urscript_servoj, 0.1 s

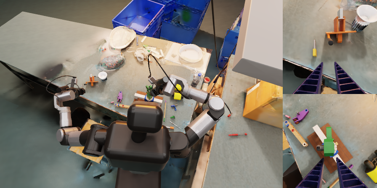R joints -95 -70 67 -116 -90 65 -62, 416 -77 210, 35 36 -86, 71 -70 0, 30. L joints -9 53 25 -86 61 67 102, 459 524 86, 69 -3 -73, 3 -100 7, 28. Camera -172 -22 1221, 49 3 -87, 8 -100 1
servoj([-1.6503, -1.2184, 1.1733, -2.0220, -1.5702, 1.1371, -1.0890]) # right
rq_move(180) # right
servoj([-0.1619, 0.9193, 0.4428, -1.5071, 1.0657, 1.1684, 1.7817]) # left
rq_move(186) # left

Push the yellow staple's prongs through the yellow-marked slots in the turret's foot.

rq_move(177) # right
servoj([-0.1676, 0.9181, 0.4508, -1.4602, 1.0533, 1.1510, 1.8159]) # left
rq_move(184) # left
